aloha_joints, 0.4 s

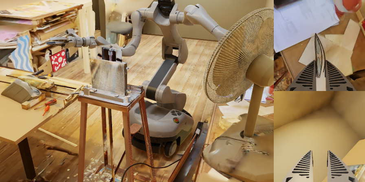R joints -32 5 30 -108 32 -28 4, 747 -454 326, 96 -20 21, -2 -78 -62, 48. L joints -65 20 -123 -71 47 -10 55, 327 722 65, -15 18 -97, 20 97 15, 29. Base. Camera 1826 999 825, -73 -50 -46, -57 82 0
[-1.136, 0.347, -2.153, -1.240, 0.814, -0.183, 0.968, 0.24, -0.558, 0.090, 0.517, -1.882, 0.557, -0.488, 0.067, 0.40, 0.000, 0.000, 0.000]

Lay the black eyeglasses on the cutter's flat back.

[-1.168, 0.318, -2.135, -1.294, 0.800, -0.157, 0.951, 0.22, -0.558, 0.090, 0.517, -1.882, 0.557, -0.488, 0.067, 0.41, 0.000, 0.000, 0.000]
